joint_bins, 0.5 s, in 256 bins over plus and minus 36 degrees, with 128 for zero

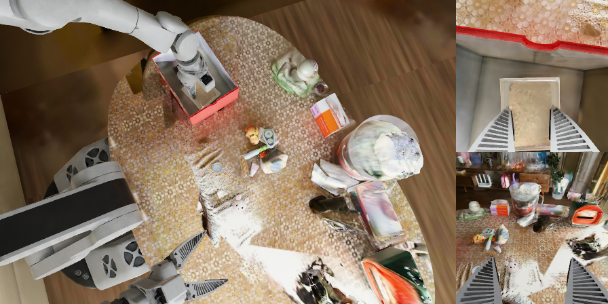R joints -107 1 11 -163 4 -56 7, 345 -280 308, 77 -2 -63, -1 -100 2, 119. L joints -19 25 126 -46 -51 19 -36, 533 243 34, 4 -11 -99, -96 -28 -1, 60. Camera 432 -170 1118, 8 14 -99, 90 -44 1

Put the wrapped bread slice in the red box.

128 128 128 128 128 128 128 253 129 127 128 129 127 129 129 126
